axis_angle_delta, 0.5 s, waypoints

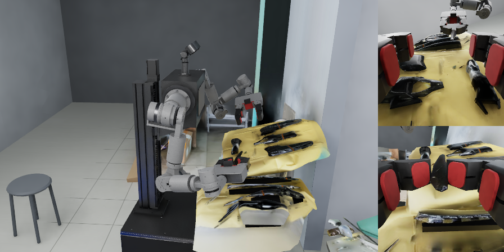R 380 -162 43, 19 97 -13, 96 -16 21, 3. L 432 196 151, 2 -98 -21, -94 5 -34, 106. Base. Camera 408 -1745 804, -16 92 -34, 98 18 0

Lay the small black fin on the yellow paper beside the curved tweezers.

right position: -5.5 -12.4 -2.9; rotation: 0.09 0.41 -0.91 8.7; gripper: 0.0
left position: -0.3 3.5 1.7; rotation: 0.23 -0.91 0.35 0.6; gripper: 10.6
base: 0.0 0.0 0.0
